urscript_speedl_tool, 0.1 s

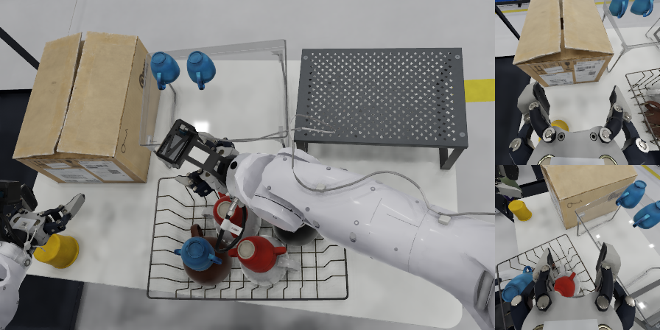R -228 674 291, -77 48 42, 48 0 88, 76. L -512 704 256, 15 42 90, 99 0 -16, 106. Camera 887, -17 91 37, 98 18 0

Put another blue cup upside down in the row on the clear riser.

speedl(in_tool([-0.101, -0.270, -0.100, 0.72, 0.00, -0.42]), a=5) # right
rq_move(71) # right
speedl(in_tool([0.000, 0.000, 0.000, 0.00, 0.00, 0.00]), a=5) # left
rq_move(1) # left
